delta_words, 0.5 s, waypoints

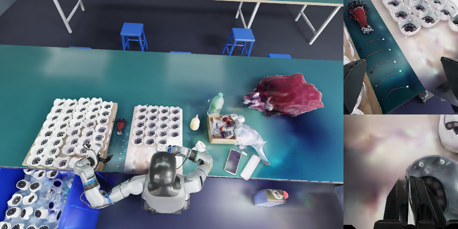R -51 1139 421, -69 72 13, 18 -1 98, 4. L -345 972 368, 42 59 69, 87 -6 -48, 82. Camera 1181, 2 84 54, 100 -3 0

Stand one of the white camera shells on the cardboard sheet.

R left 2 down 5 away 4 tipaway 2 ccw 2 tipright 1 open 15 L right 0
